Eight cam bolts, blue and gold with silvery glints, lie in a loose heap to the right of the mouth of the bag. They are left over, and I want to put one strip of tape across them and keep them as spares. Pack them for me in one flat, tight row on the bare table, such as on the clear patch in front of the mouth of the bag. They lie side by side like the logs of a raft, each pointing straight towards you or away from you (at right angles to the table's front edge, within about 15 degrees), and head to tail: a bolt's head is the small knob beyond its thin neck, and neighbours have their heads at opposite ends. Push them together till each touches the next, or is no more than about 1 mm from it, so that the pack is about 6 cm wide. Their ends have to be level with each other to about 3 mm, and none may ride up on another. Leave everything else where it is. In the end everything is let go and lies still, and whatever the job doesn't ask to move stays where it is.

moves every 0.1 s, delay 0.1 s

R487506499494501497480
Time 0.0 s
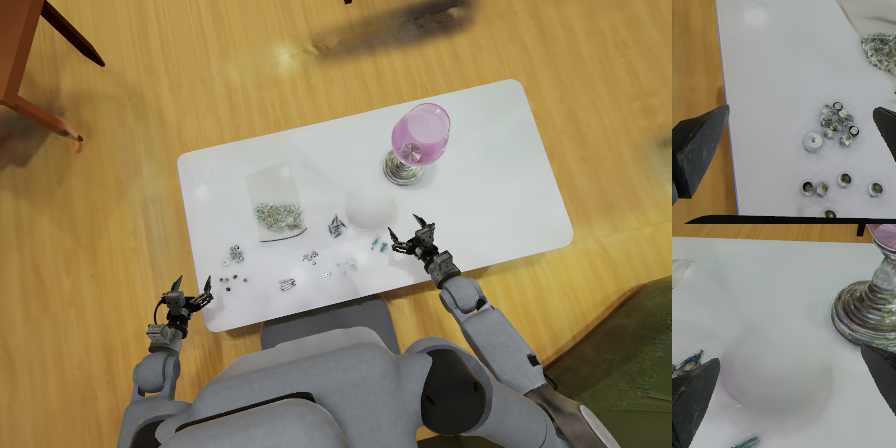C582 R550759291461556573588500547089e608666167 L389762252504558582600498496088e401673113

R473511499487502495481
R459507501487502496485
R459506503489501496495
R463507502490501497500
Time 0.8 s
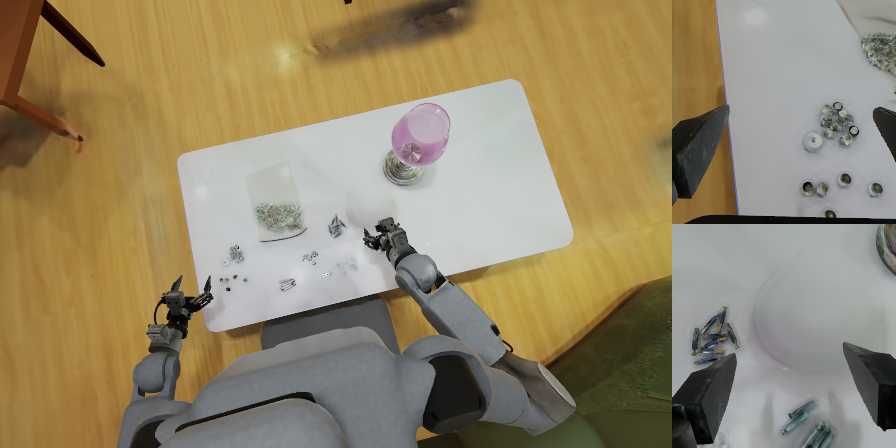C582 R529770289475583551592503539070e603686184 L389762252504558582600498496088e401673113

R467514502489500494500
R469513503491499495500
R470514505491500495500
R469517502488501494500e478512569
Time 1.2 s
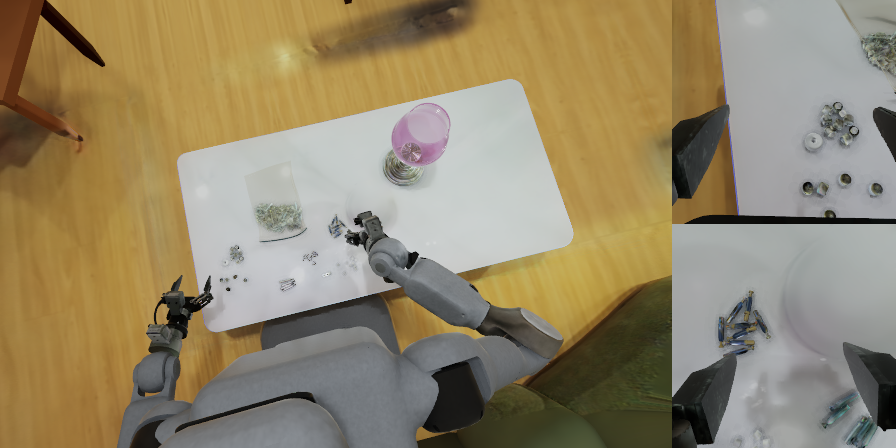C582 R517776288482591537593504536070e603691211 L389762252504558582600498496088e401673113

R470514505490500495500e475511560
R473513507491500495500
R476515503490502495500
R478512504492501496500
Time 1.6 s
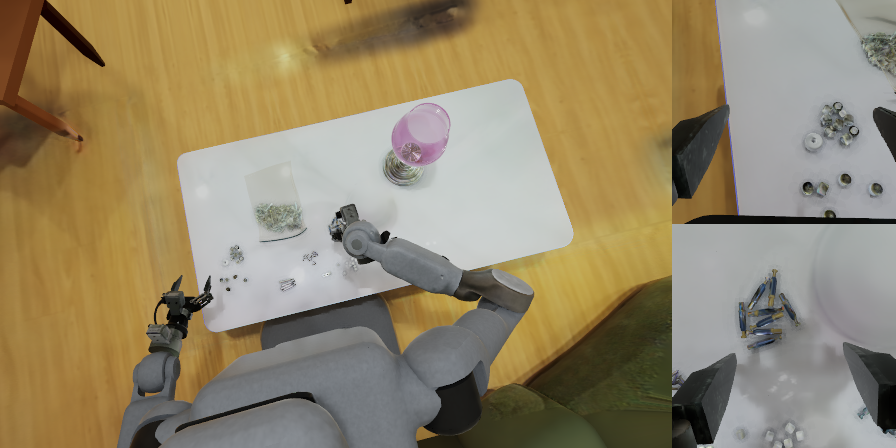C582 R507783288490597521594503533070e594696233 L389762252504558582600498496088e401673113

R485508504495500498500e483499529
R490508503495501498500e487497525
R493508502495501497500
R492507503496501497500
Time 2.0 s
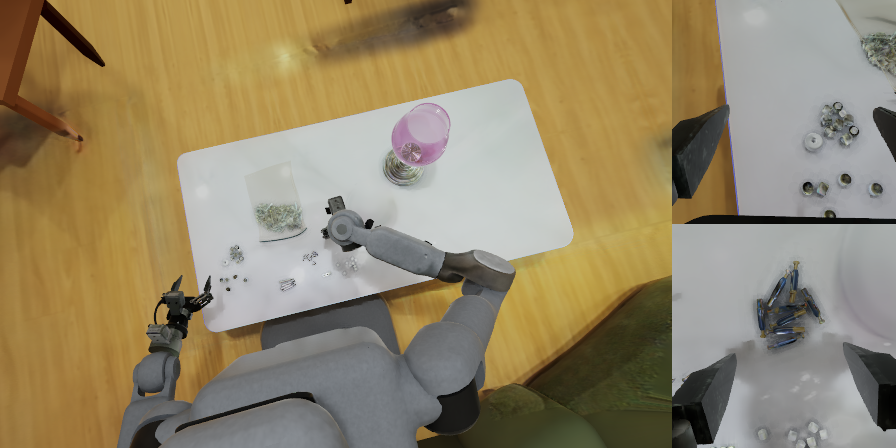C582 R501787288494599512595502531070e587697244 L389762252504558582600498496088e401673113

R492506501496500498500e490494521
R494505500e496488523
R499505504498500498500
R500506501495501498500
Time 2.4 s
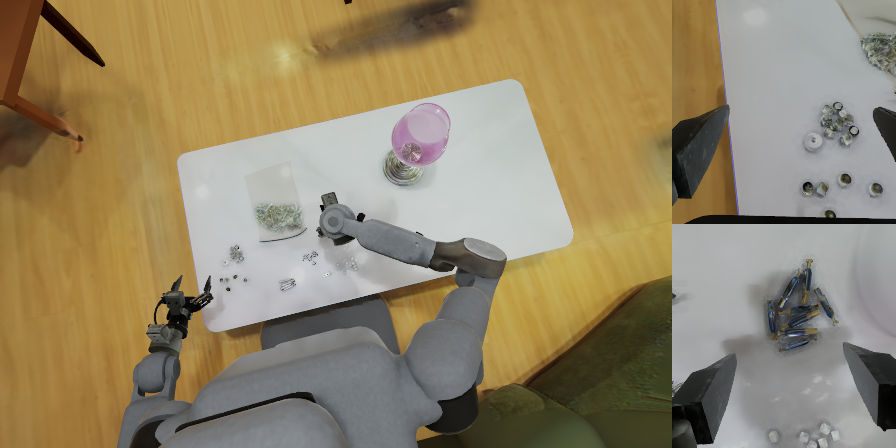C582 R498789288496600507595502531070e582696251 L389762252504558582600498496088e401673113

R498505501496501498500e493491519
R497503502498501499500e495487522
R501502503498500498500
R503502502
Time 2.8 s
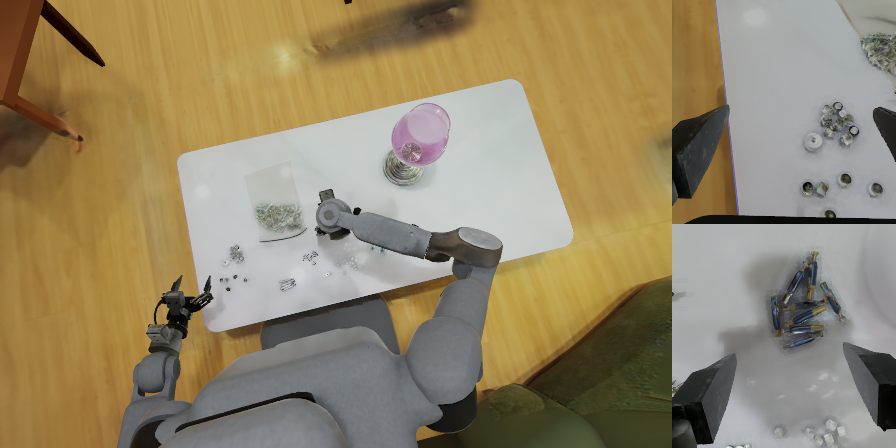C582 R497790288498600501596502529070e580693256 L389762252504558582600498496088e401673113

Re498496506
Re499497505
hold
hold
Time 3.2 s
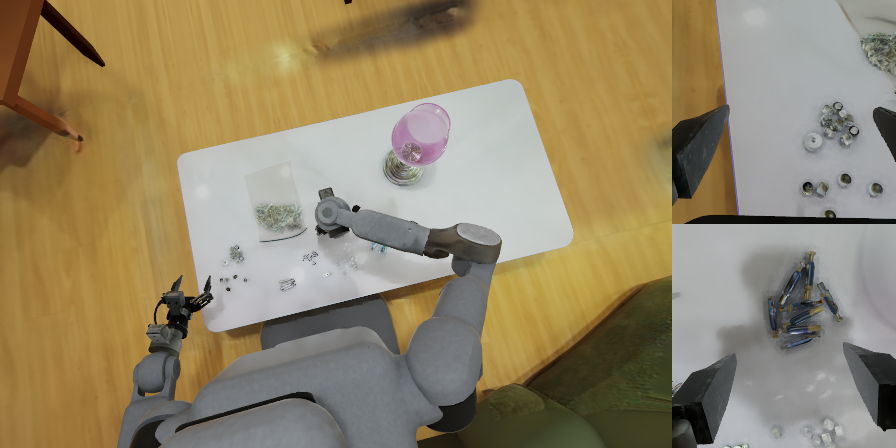C582 R497791288499600500596501529070e579692258 L389762252504558582600498496088e401673113

hold
hold
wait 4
R499504507500507500460
R498508513500514500460
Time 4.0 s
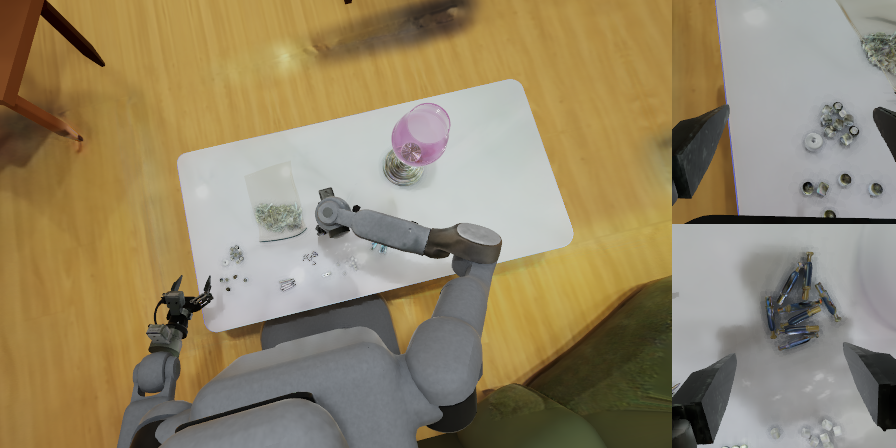C582 R498791289499600500596501527065e579692259 L389762252504558582600498496088e401673113

R497510515500517500460e490498510
R496510512499517500470e490496511
R498509513500516499482
R497509510500516500491
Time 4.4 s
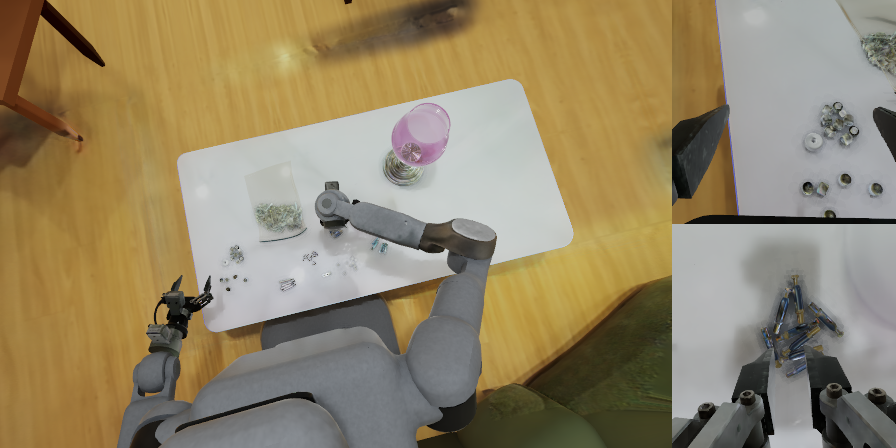C582 R497795294499600500600501503018e576692261 L389762252504558582600498496088e401673113

R496510506500516500500
R497510504500517500500
R497510501499517501500
R498510500499516500500e495504499
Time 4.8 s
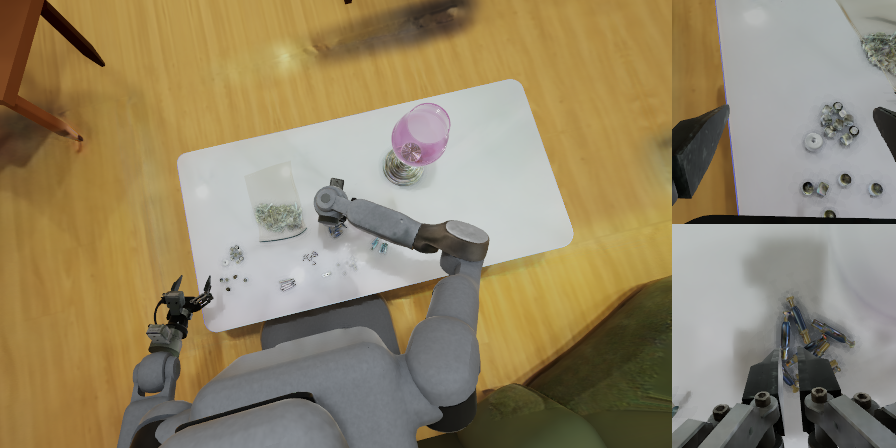C582 R497799297500600501598501479013e573694260 L389762252504558582600498496088e401673113

R498507499500510500500e497500502
R497505499
R498506499
R499508500
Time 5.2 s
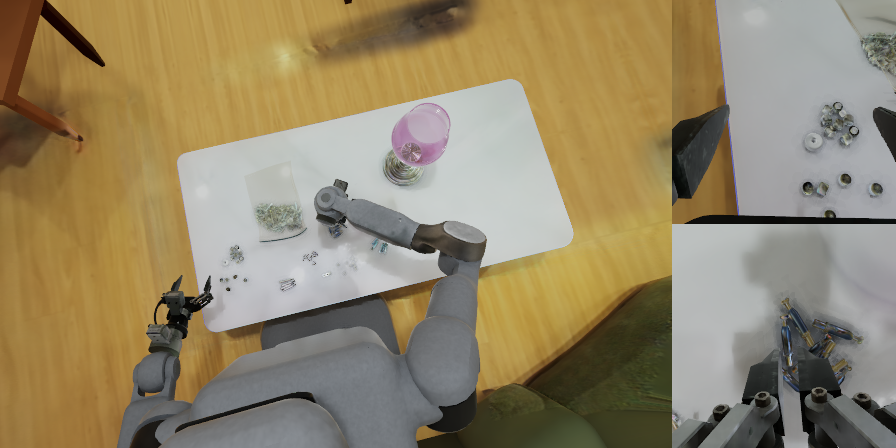C582 R497801297500600501594501467013e572695260 L389762252504558582600498496088e401673113

R498508498
R498508497
R498505497
R498502498e498497504
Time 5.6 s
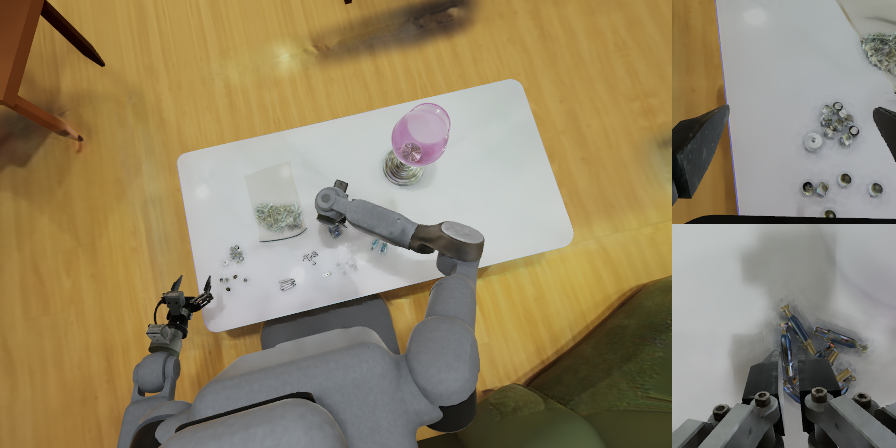C582 R497804298500600501594501467013e571696260 L389762252504558582600498496088e401673113

R497501498e499497504
hold
hold
hold
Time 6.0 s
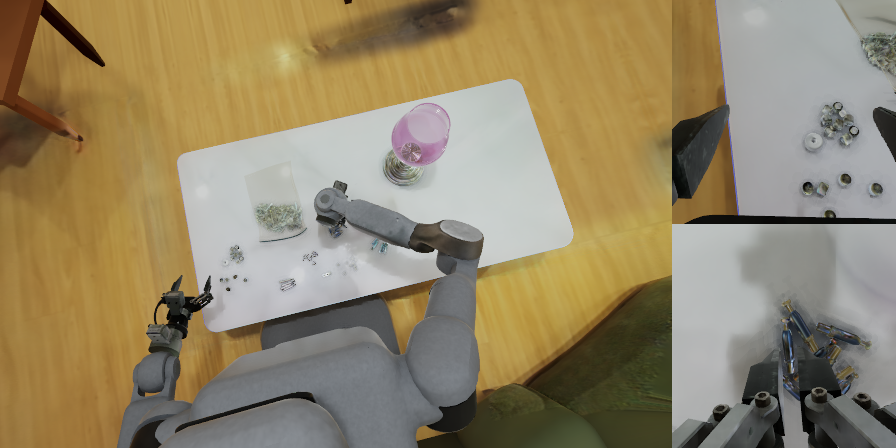C582 R496805297499600501594501467013e571695261 L389762252504558582600498496088e401673113

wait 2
R499502500
R499503500
R499504499
R499504498
R499504497
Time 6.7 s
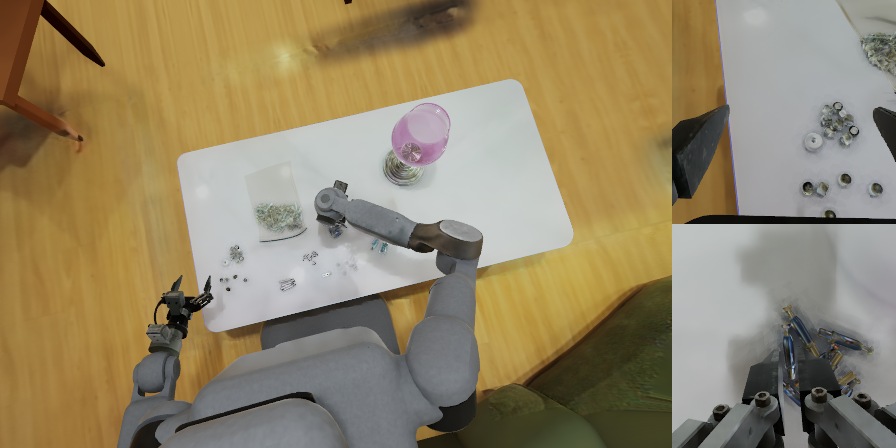C582 R496805298499600501594501467013e571695261 L389762252504558582600498496088e401673113

R499505498
R498506498
R499504498
R499502497e499498503
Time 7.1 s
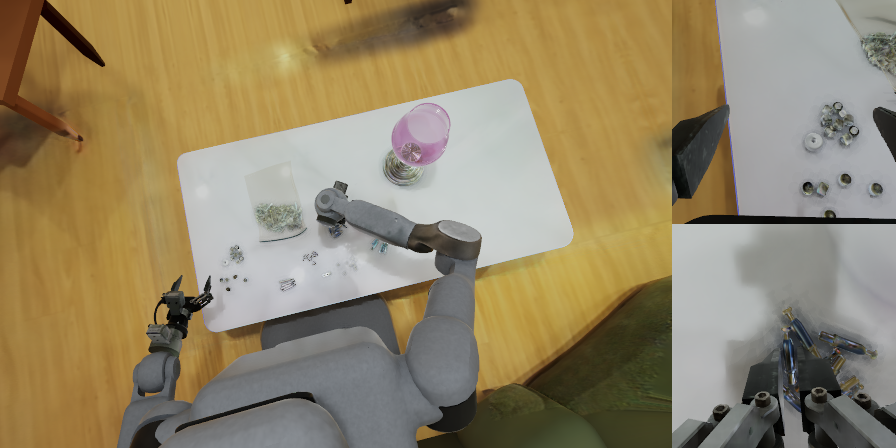C582 R496807298499600501594501467013e570696260 L389762252504558582600498496088e401673113

R498501498
hold
hold
R500501500
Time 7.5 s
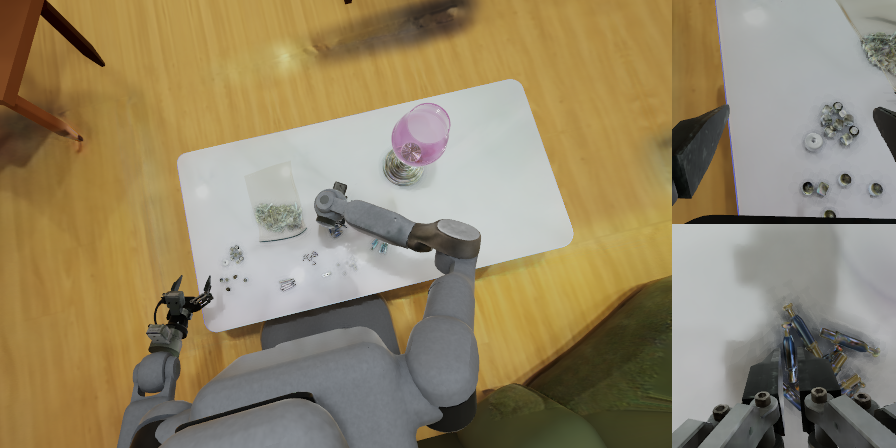C582 R496808297499600501594501467012e570695261 L389762252504558582600498496088e401673113

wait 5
R500502499
R500503499
R500503499
R501502499
R501502499
R501502499
R501502499
R501502499
R501502499
R501502499
R501502499
R501502499
R501502499
R501502499
R501502499
R501501499
R501499499
R501499499500499500495
R501499499500499500495
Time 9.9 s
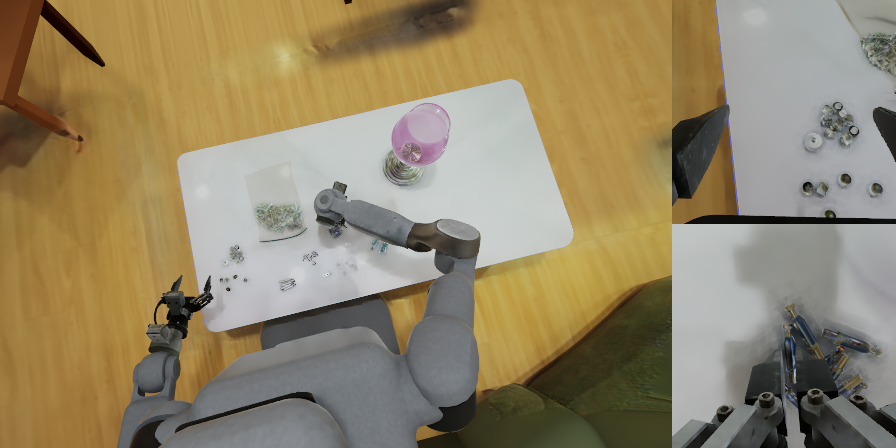C582 R496808297499600501595501467010e570695261 L389762252504558582600498496088e401673113

R501499500500500500494
R500499501500500500495
R500499501500500500495
R500499501500500500495
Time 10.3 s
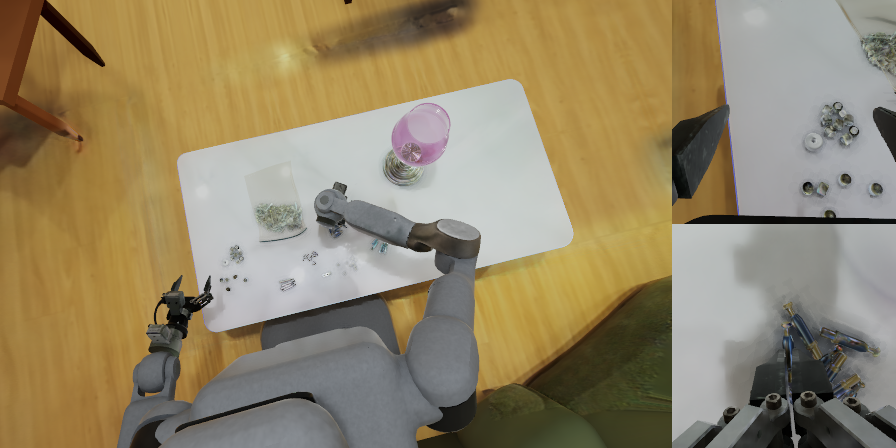C582 R496808297499600501595501468007e570695261 L389762252504558582600498496088e401673113

R500496501500500500504
R500493500
R499489501
R499486501
R499490501
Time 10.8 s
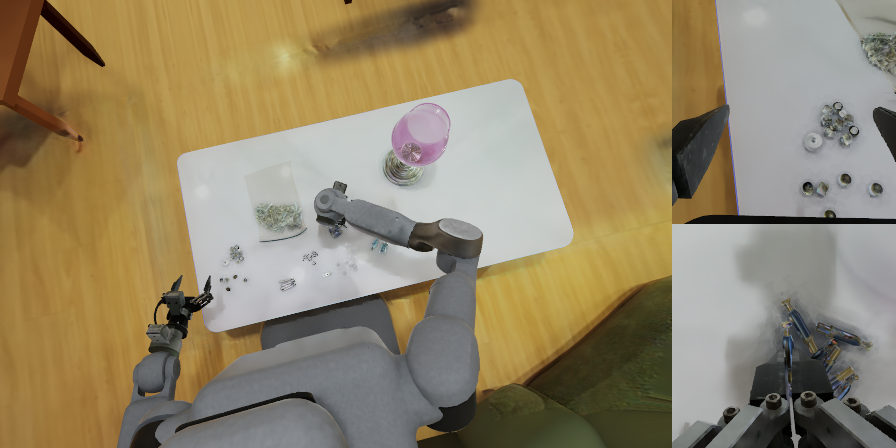C582 R496805297500600500595500468007e571694261 L389762252504558582600498496088e401673113

R499496501
hold
hold
R489496494500497500500
R477493487500493500500
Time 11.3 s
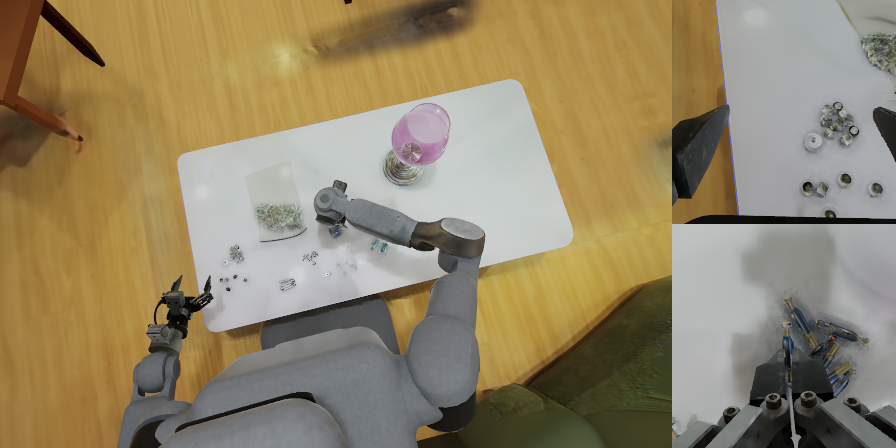C582 R496803297500600501595500468007e571694262 L389762252504558582600498496088e401673113

R465493481500490501500
R464494480500490501500
R471496483500492501500
R470497483500492501500
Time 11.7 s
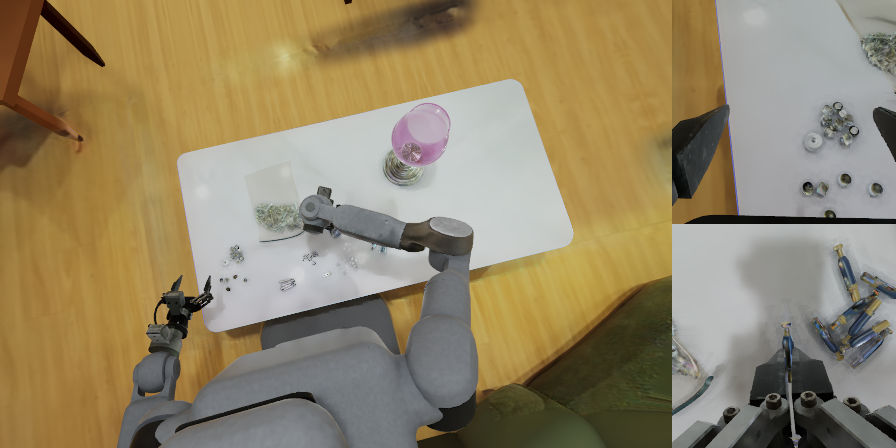C582 R485800291499600501598501479007e565696263 L389762252504558582600498496088e401673113

R469498482500492500500
R470499483499493500500
R471500484500492500500e476500508
R470501484500492500500e474500508
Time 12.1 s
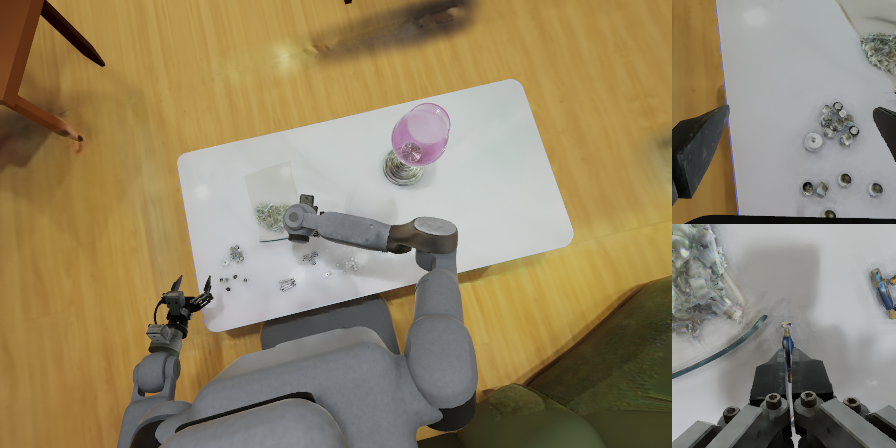C582 R474800284499600500599501490007e558698264 L389762252504558582600498496088e401673113

R472500485500492500500
R472502484500492500500
R470503483500492500500
R472503483500493500500
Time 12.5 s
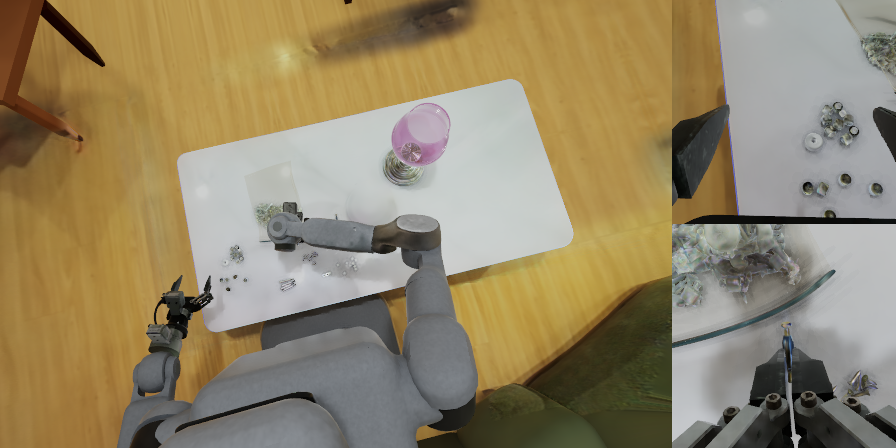C582 R463800278499600500600501501007e549698266 L389762252504558582600498496088e401673113

R475503486500493500500
R478505487500493500500e476497505
R479504488500494500500e477495506
R486503494501495499500
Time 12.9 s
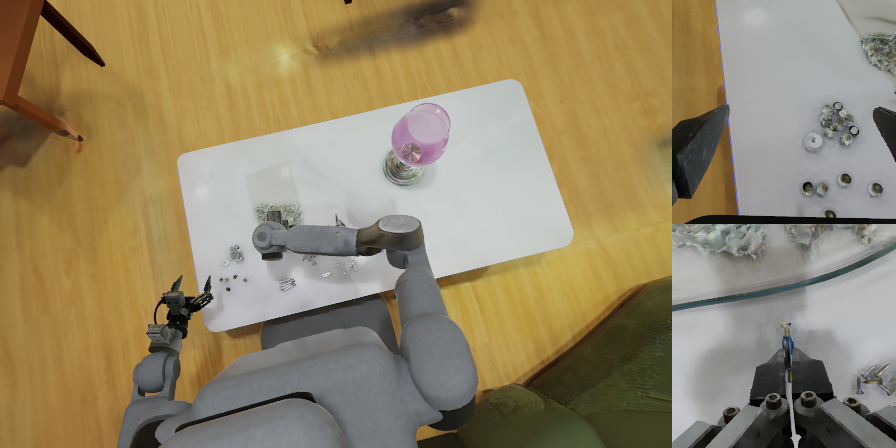C582 R453802272499600500599501510007e540699266 L389762252504558582600498496088e401673113

R488503495500496500500
R489504494500496500500
R490504495500497500500
R491503495500497500500
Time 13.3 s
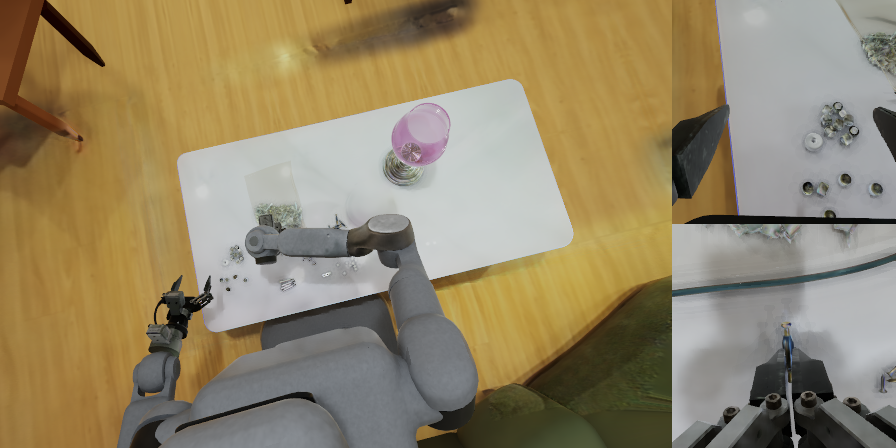C582 R449803270499600500599501515007e534698267 L389762252504558582600498496088e401673113

R494502497e492495504
R494502496500497500500e492494505
R494503499501496500500
R494503498
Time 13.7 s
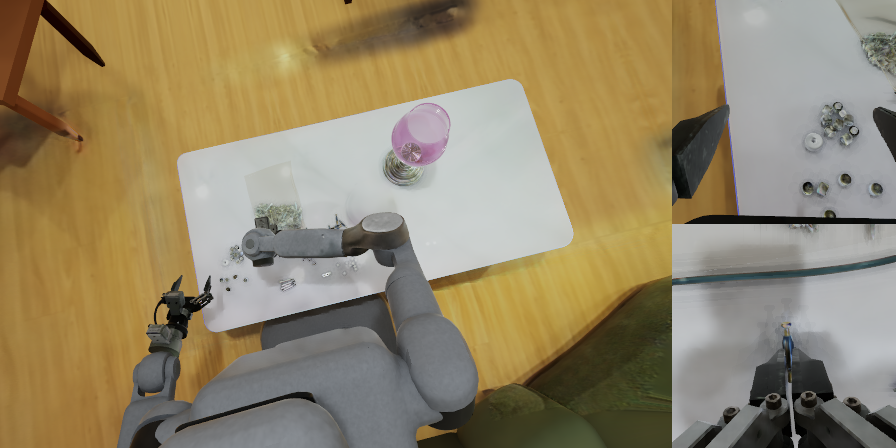C582 R447804269499600500598501519007e531697268 L389762252504558582600498496088e401673113

R496502498
R496502498500498500500
R497501498
R498500499
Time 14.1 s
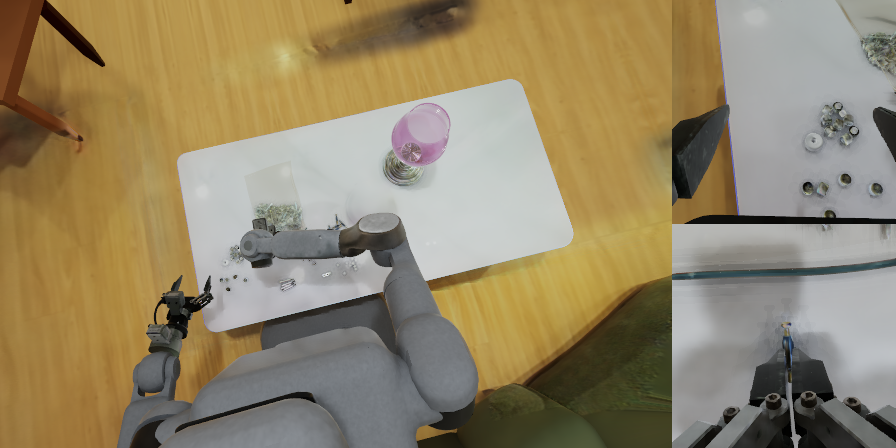C582 R446805268499600500598501521007e530697268 L389762252504558582600498496088e401673113

hold
hold
R499503499
R498506500
R499506499
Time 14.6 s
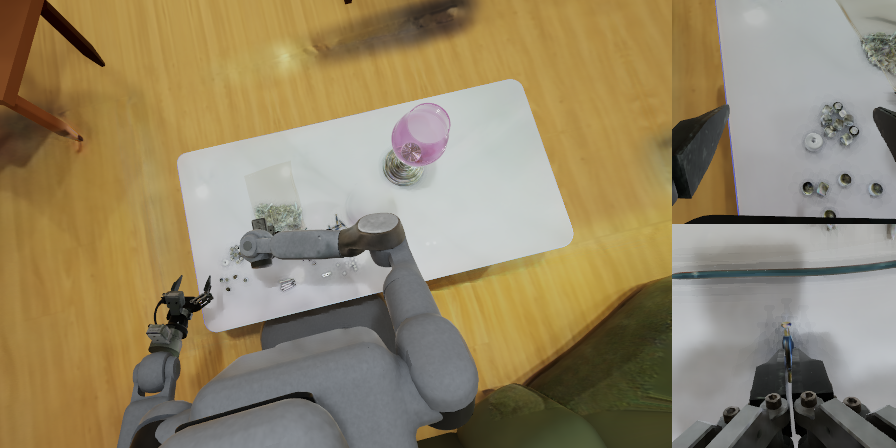C582 R445805268499600500598501522007e529697267 L389762252504558582600498496088e401673113

R500506499
R500504498
R501503498
R500501498
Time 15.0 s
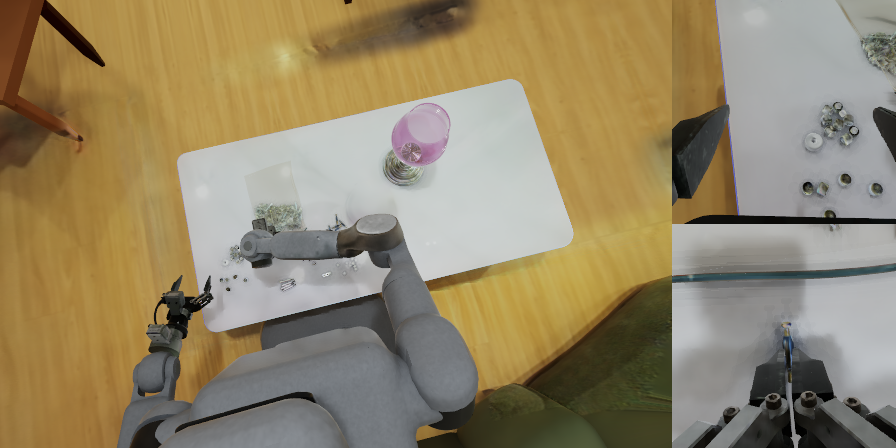C582 R445807269499600500598501522007e529697267 L389762252504558582600498496088e401673113

hold
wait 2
R500501499500500500514
R500501500500500500505
hold
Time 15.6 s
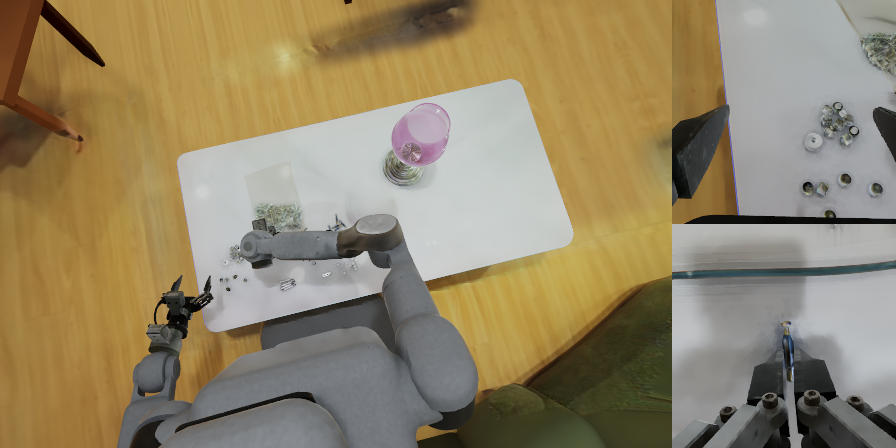C582 R445807268499600500598501522011e529697267 L389762252504558582600498496088e401673113

hold
hold
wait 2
R500496500
R500492500
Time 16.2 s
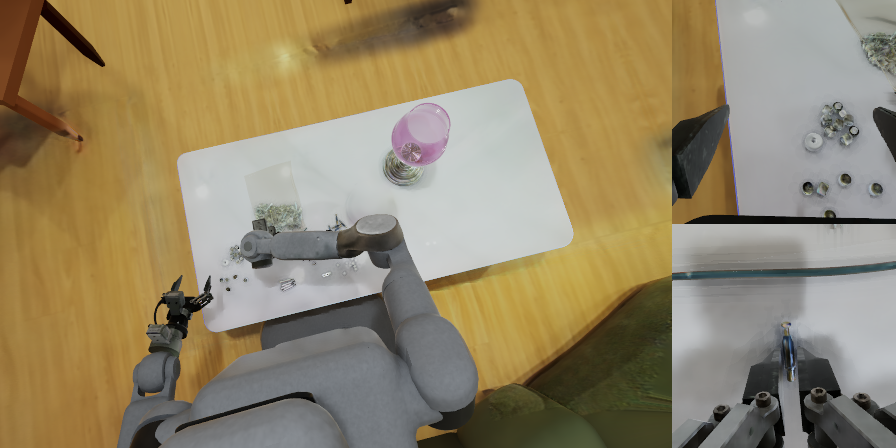C582 R445807268499600500598501522012e529697267 L389762252504558582600498496088e401673113

R501486501
R503482503
R510486508500492500505
R516492512500483501505
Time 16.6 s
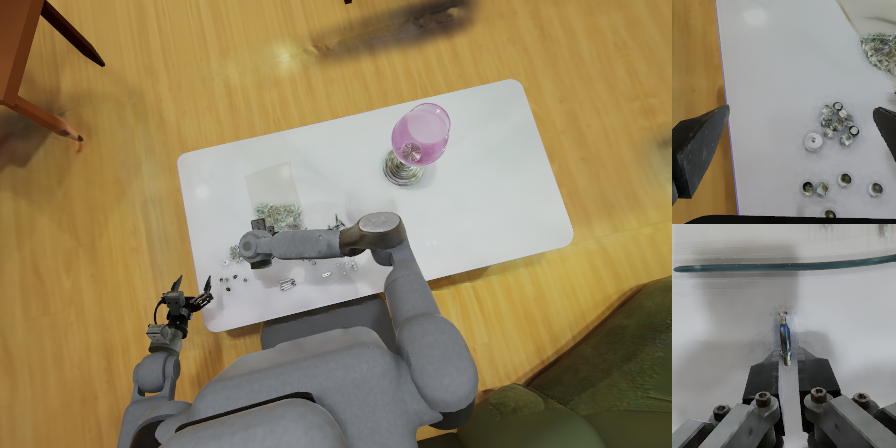C582 R446802268499600500597501524013e531696269 L389762252504558582600498496088e401673113

R525496518501481500500
R529496520501481499500
R529496520501480500500
R530497521501480500500
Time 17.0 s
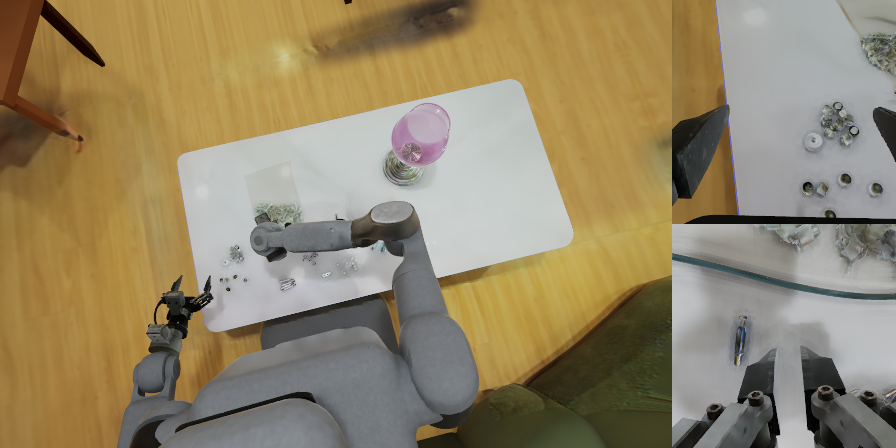C582 R455800273499600499586502551016e538690274 L389762252504558582600498496088e401673113

R531497520501481499500e517469522
R530497520501481499500e513465524
R531496523501480499500
R533497521501480499500
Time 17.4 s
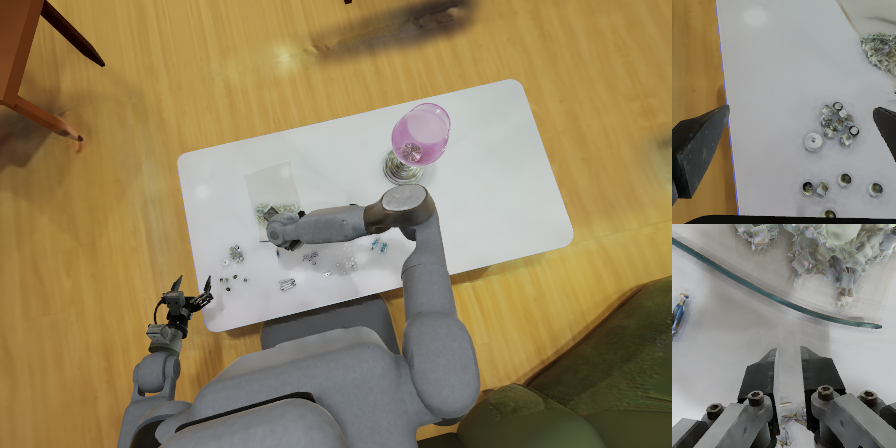C582 R465800280498600499568502573016e544679282 L389762252504558582600498496088e401673113

R532497521501480499500
R533497522501480499500
R533497524502480499500
R533497521501481499500e498464512
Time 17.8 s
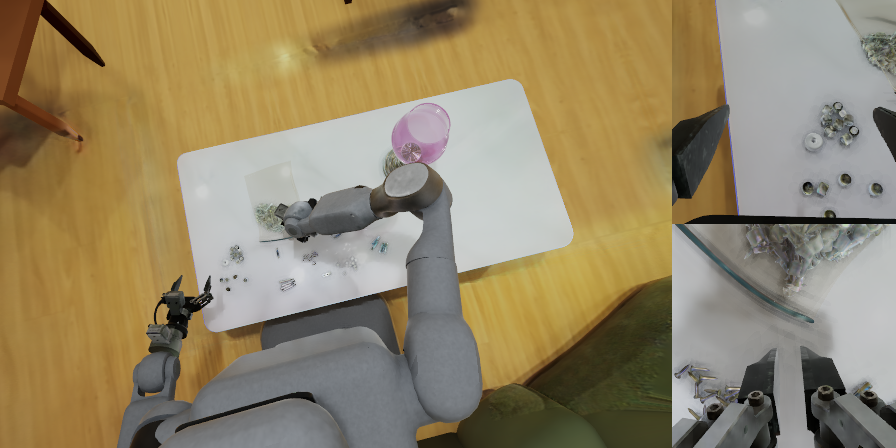C582 R476799287498600499544502590016e545664290 L389762252504558582600498496088e401673113

R532497519501481499500e496465511
R532496522502480498500
R529497518501482499500
R524497515500485499500
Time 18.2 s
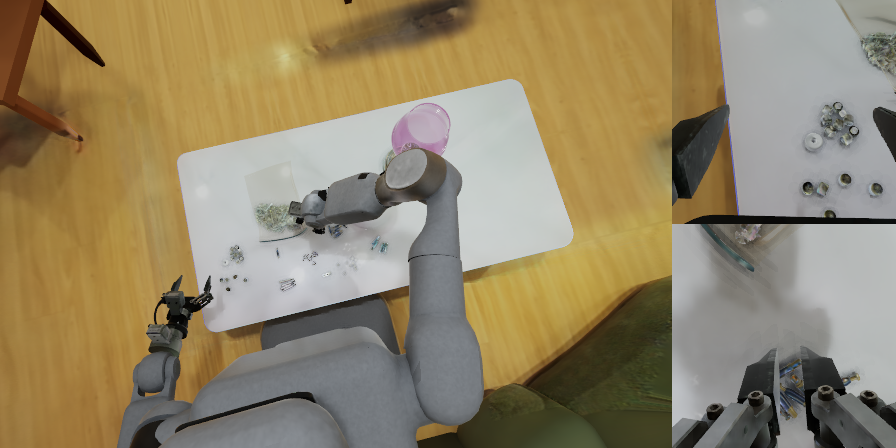C582 R488798294499600499516501599016e544651293 L389762252504558582600498496088e401673113

R521498512500488499500e487476505
R516498511501489500500e483477504
R514497511501489499500
R512497508500491499500
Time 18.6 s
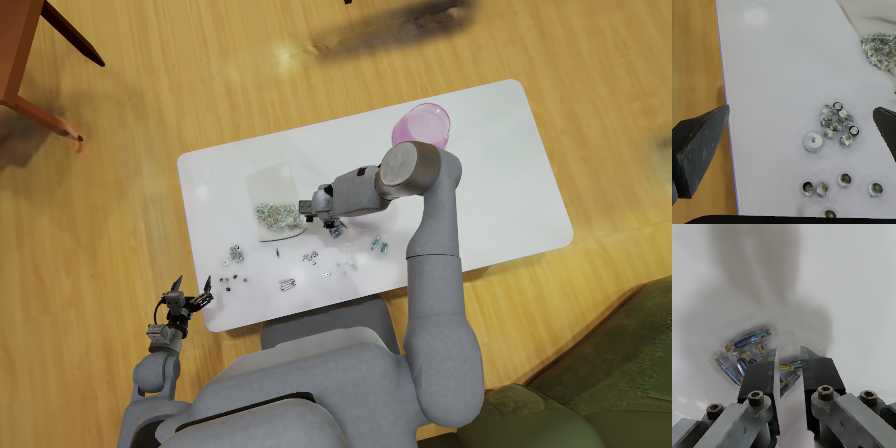C582 R495798298499600499498501600016e541644295 L389762252504558582600498496088e401673113

R508498506500492500500
R506498506501495500500
R506499505501491500500
R505498504500485500500
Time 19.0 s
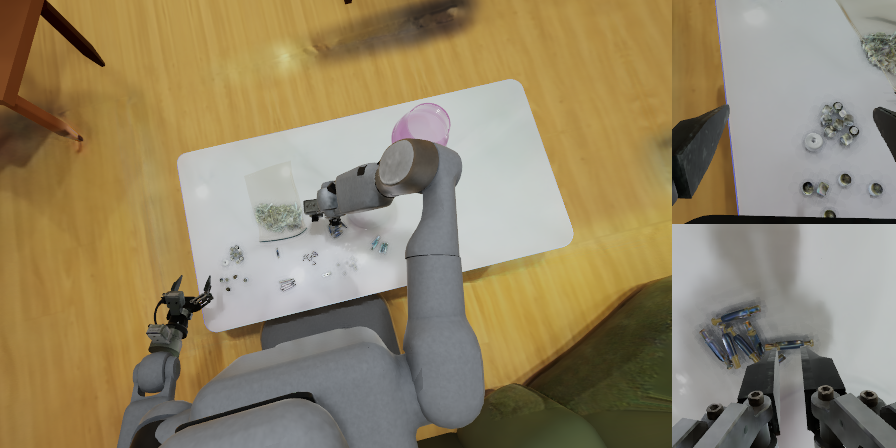C582 R498798301499600499487501599016e539641295 L389762252504558582600498496088e401673113

R505498503500488499500
R503498504501487500500
R502499503500482500500
R503499501500471499500
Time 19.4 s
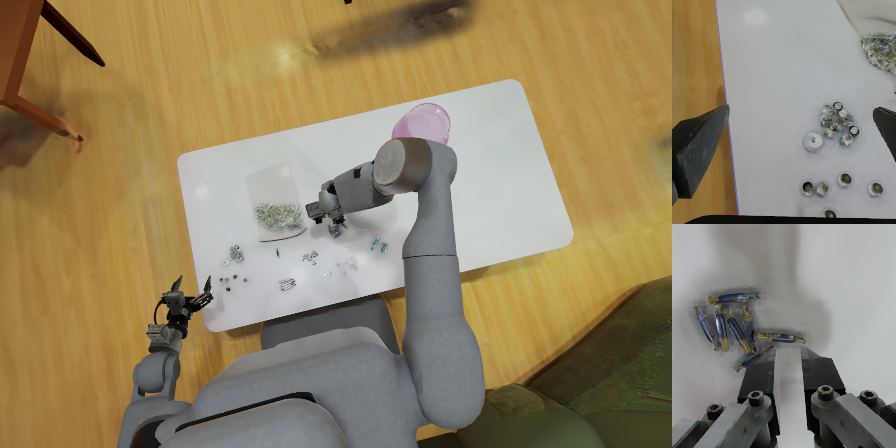C582 R500797302500600499466501594016e536639295 L389762252504558582600498496088e401673113

R501499502500461500500e494496500
R502499501500458500500e499498500
R501499501500460500500
R501499500500459500500
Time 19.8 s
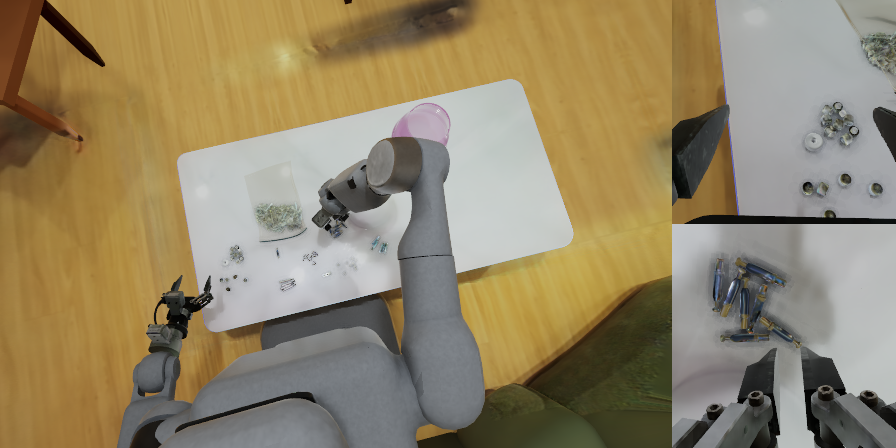C582 R500797302500600499421501561016e533637295 L389762252504558582600498496088e401673113

R500499501500458500500e496497500
R503499501501458499500e505501501
R500500499500460500500
R498500497499477501500
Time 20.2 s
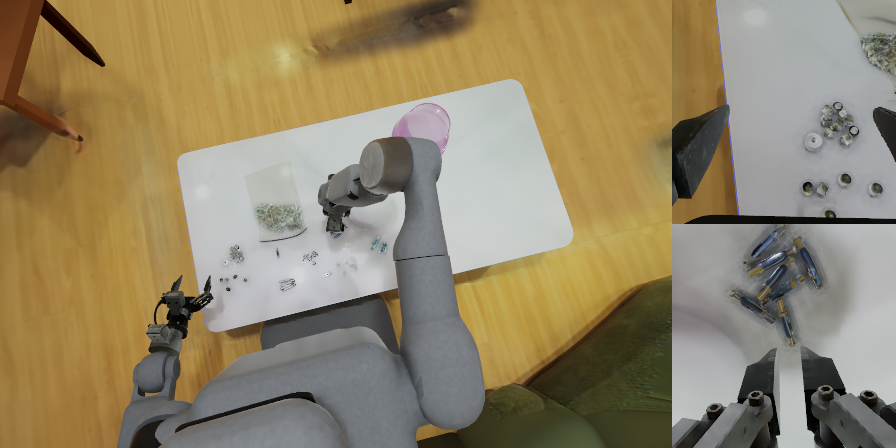C582 R499797303501600500400501501016e529635295 L389762252504558582600498496088e401673113

R500499500499494500500e504500500
Re508502501
hold
hold
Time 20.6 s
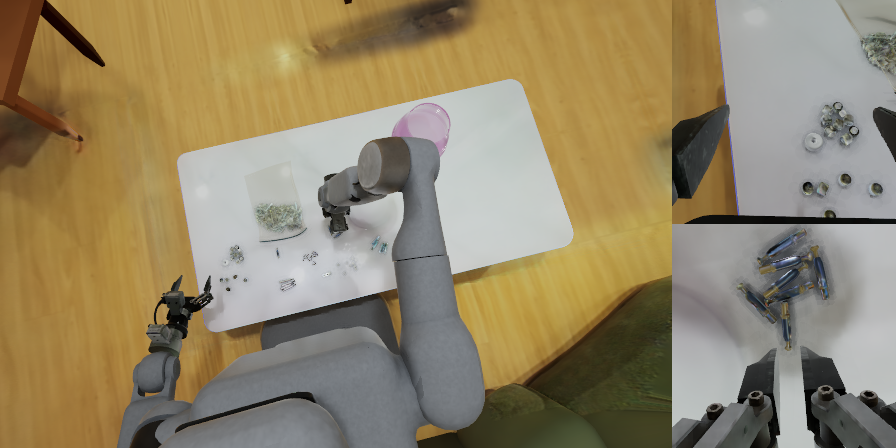C582 R499797303501600500401501488016e528636295 L389762252504558582600498496088e401673113

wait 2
R501508499500502500500
R501517499
R501519498e516524500
R500516499e520524500
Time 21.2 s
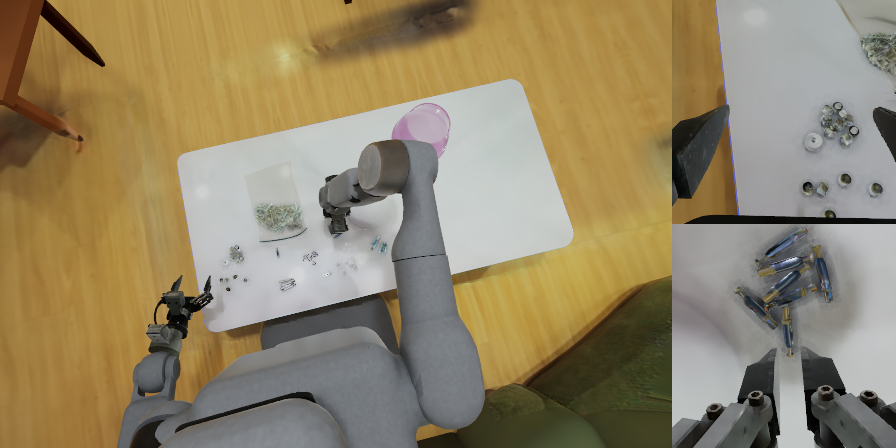C582 R500801302501600500401501490016e529639295 L389762252504558582600498496088e401673113

R498513499
R499511500
R499508500
R499507500e513513499
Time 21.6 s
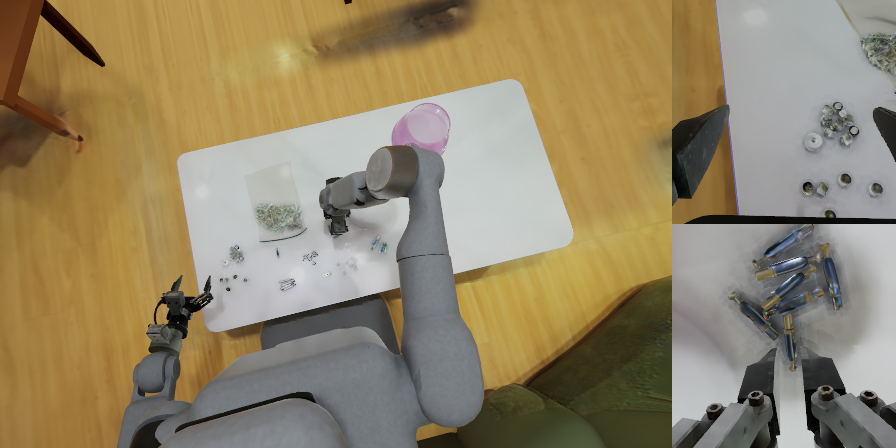C582 R500806302501600499400501491016e534646295 L389762252504558582600498496088e401673113

R498505500e516512499
R499503499
R499501500500501500494
R500500501500501500494
